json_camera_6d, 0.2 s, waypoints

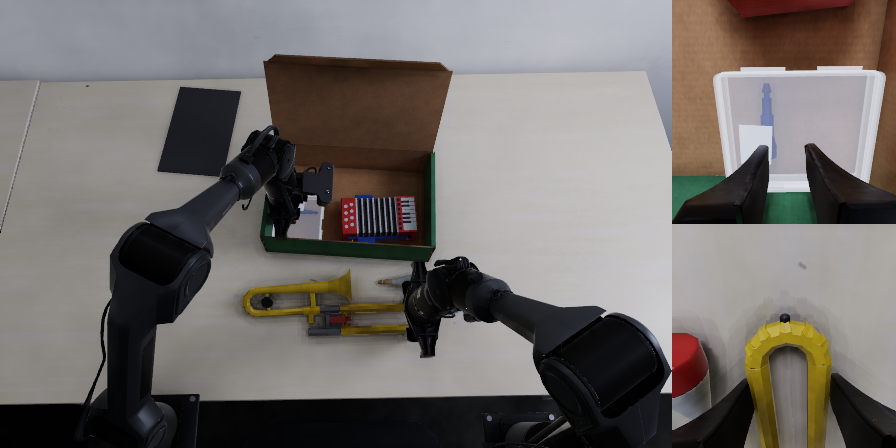R 138 170 900, -14 39 91, 3 92 -39, 55. L -88 -23 958, 6 39 92, -4 92 -38, 26. Camera 911, -1 -39 -92
{"right": {"position": [0.138, 0.170, 0.900], "rotation": [0.989, 0.026, 0.146, 0.033, 0.921, -0.389], "gripper": 0.055}, "left": {"position": [-0.088, -0.023, 0.958], "rotation": [0.997, 0.017, -0.073, -0.044, 0.922, -0.384], "gripper": 0.026}}

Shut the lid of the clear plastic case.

{"right": {"position": [0.138, 0.170, 0.900], "rotation": [0.989, 0.026, 0.146, 0.033, 0.921, -0.389], "gripper": 0.014}, "left": {"position": [-0.090, -0.028, 0.924], "rotation": [0.999, -0.039, -0.031, 0.024, 0.921, -0.389], "gripper": 0.031}}
